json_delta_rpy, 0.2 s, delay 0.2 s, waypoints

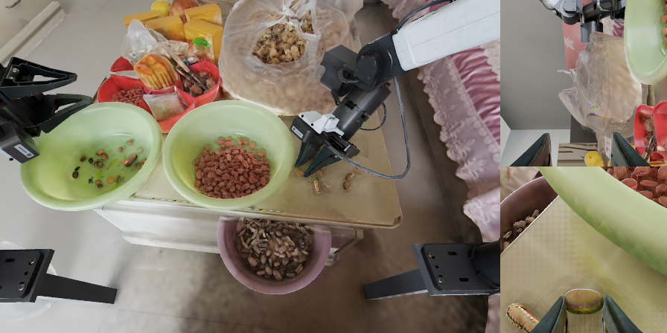R 187 -138 25, -43 57 -70, 84 53 -9, 24. L 227 236 184, 23 -97 0, -1 0 -100, 40. Camera -68 -20 437, 53 -2 -85, -2 -100 1

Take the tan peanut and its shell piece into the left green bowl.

{"right": {"position": {"x": 10.5, "y": -0.4, "z": 39.3}, "rotation": {"roll": 2.2, "pitch": -3.3, "yaw": 0.6}, "grip": 0.23}, "left": {"position": {"x": 0.0, "y": 0.0, "z": -0.2}, "rotation": {"roll": 0.0, "pitch": -0.2, "yaw": 0.0}}}
